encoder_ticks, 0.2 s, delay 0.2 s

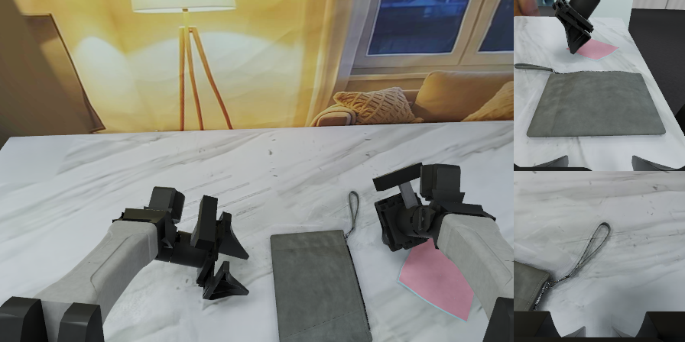R joints -10 128 103 -27 -15 -26, 542 -289 48, 63 16 -76, 33 -94 8, 29. L joints -7 133 106 -48 67 72, 460 27 64, 0 -92 -38, -100 0 2, 74. Camera 102 -7 696, 71 0 -70, -2 -100 -2
1936,3501,3215,1739,1874,1757,29,1968,3557,3255,1506,2806,2863,74

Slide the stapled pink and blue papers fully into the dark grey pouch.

1896,3515,3306,1458,1795,1443,30,1968,3557,3255,1506,2806,2864,74
